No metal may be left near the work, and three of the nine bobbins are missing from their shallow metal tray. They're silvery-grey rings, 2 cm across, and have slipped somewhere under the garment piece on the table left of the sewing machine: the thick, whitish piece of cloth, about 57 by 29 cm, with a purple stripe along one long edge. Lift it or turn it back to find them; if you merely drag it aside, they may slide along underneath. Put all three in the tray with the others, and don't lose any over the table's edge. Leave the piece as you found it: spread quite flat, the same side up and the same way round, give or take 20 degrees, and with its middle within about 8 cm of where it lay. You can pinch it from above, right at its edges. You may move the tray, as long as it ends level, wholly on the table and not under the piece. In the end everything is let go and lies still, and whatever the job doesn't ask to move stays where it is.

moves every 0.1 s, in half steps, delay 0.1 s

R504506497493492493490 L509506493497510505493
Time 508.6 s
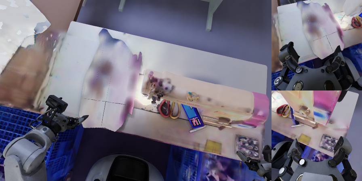C576 R631691238485560579598501517121e592673130 L443686278541558571588497452121e424672159

R507510493488482486491 L516510487493518509493
R513516490478472479479 L523516482490528516483
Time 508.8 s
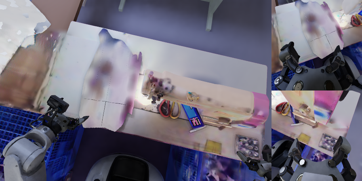C576 R632692238484563576598499521116e594672130 L444686277542560568586498448117e422672159

R514522486474466474483e589430486 L531520479491534520486
R516520487471464470474e593418487 L533522477489538520478
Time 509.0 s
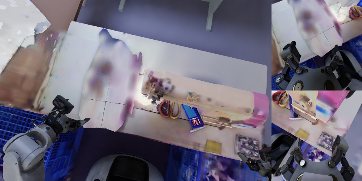C576 R633694237482569570595493532103e601667130 L447688275546565561579501439107e417671162

R517526481467462469482 L534522474487540520485
R518524483469462469475 L532522475489540522478e415460550
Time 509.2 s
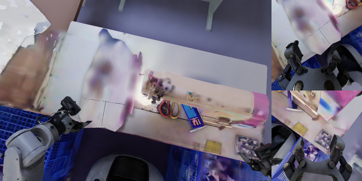C576 R634696235481578559588488545087e609660129 L450691272549571551570504428093e411669165

R520524485471462470483e569422515 L534522474489540522485e410450557
R518522487473462470475e574398519 L534528470485542523478
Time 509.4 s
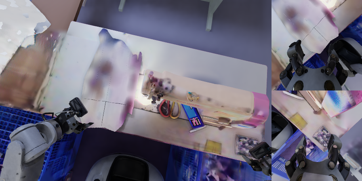C576 R636699233482586548580484558072e616653131 L454693269550576541558506419080e403665171

R519524481469462469483 L534526472487540522485
R517528479467462469476 L534526474489540522480e443448584
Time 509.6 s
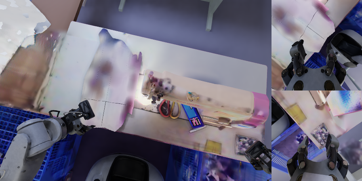C576 R637701232486591538570482569057e623643133 L458696266549582530545505411067e396661178

R517528481469462469484 L534528474487542520487e444438596
R517532481469462471479 L528534473488542524483
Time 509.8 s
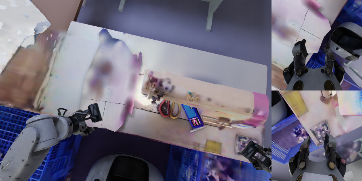C576 R639704230492596526558483580043e629633137 L462698263547586519532504405055e391656186

R517534481469462471486 L530534475489540522489
R519542481469462469487 L535538476489538520489e508486586
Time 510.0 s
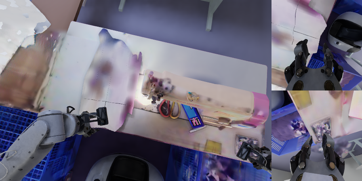C576 R641707228500599516545486588031e633625143 L464702260541591508517501401045e389653195

R518548483469462471493 L533544479489538520494e517490584
R516546483474468476500 L522542484491532518500
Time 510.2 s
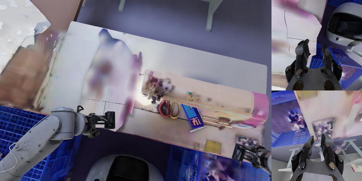C576 R642712227508599507532491594023e635616152 L468706257535594499503497400039e391652203

R514540486478474479500 L522538488494524511500
R506524489486486488500 L514520496497512505500e510498527
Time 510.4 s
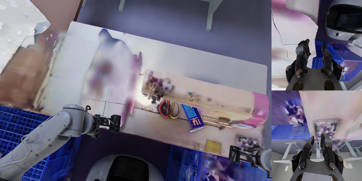C576 R644716226516599500521496598021e636609161 L470711255529596492493494400037e393653208

R501510494493496497500e496484527 L506506499e499488516
L497500505
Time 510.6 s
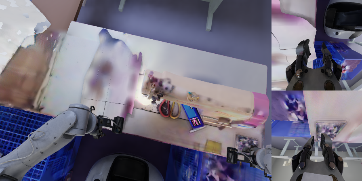C576 R644718225519598497517500598021e635607165 L472713255528596490489493401037e394653211

R504498501
R503498504
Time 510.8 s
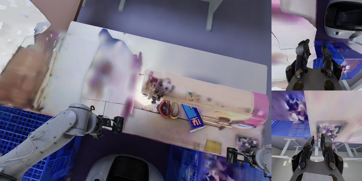C576 R644718224519598496517501598021e635606166 L471713255527596490489493401037e394653211

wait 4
R500504498 L500504498
R497508496 L500508498
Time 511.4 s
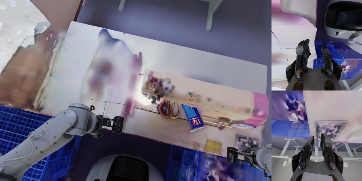C576 R645718225519598496518500598021e635606166 L471713255527596491489493401037e394653211

R499512494 L499512494e490480512
R499514494500498498500e497486517 L501514494e488474516
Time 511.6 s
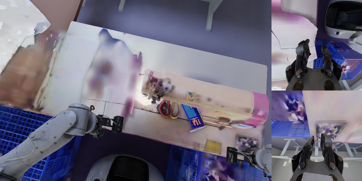C576 R644719225519598497518500598021e635606167 L472713255528596491490493401037e394652211

R499514494e495482521 L494512499
R499510492 L497512496500502502500
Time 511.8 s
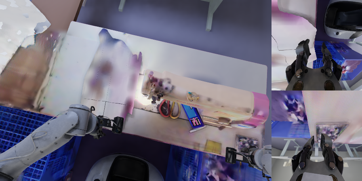C576 R645721224520598497518499598021e635605168 L471715255527596491489493401037e392650213

R497510496 L499512496
R498512498 L501512496e493478517
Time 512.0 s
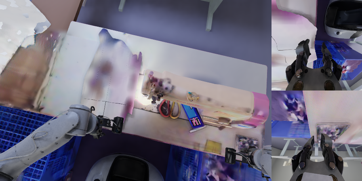C576 R644721224520598497517500598021e635604170 L471716255527596491489494401037e392649213

R500510498e495488521 L501512496e491472522
R500510500e495486521 L494510501
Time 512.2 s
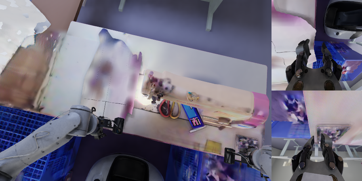C576 R644723224520598497517500598021e634604171 L472717254527596490489493401037e392648214

R502508498 L500510500
R502510498 L500510500
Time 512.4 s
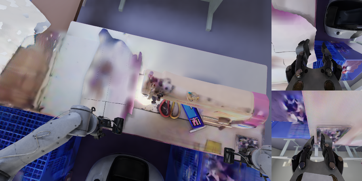C576 R644723224520598497517500599021e634603173 L471718254527596491489493401037e391646215

R500510498 L502508498e498490511
R500510500 L501510496e498486511
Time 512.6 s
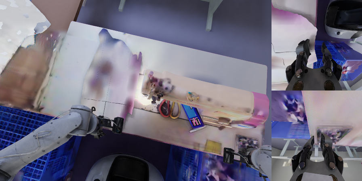C576 R644724224520598497517500599021e634603174 L471719255527596491489493401037e391646215

R500508500 L498508498
R500508498 L498508500
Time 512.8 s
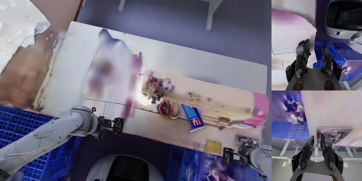C576 R644725224520598497517500599021e634604174 L471720254527596490489493401037e391645216

R500510498e496494515 L500510500
R500510498e495494517 L500510498
